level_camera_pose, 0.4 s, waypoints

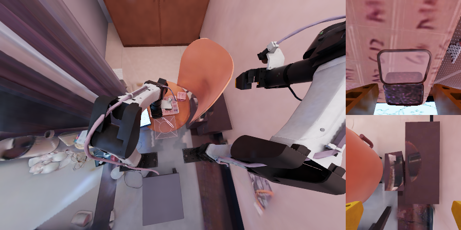R 335 319 253, -6 89 45, 99 1 12, 94. L -79 598 218, -13 99 -5, 27 -1 -96, 57. Camera 631, 5 95 31, 100 -6 0
R584580313494589545599501512094 L480649304487599495527499404057

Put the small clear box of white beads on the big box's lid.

L483635306479598503527509404058
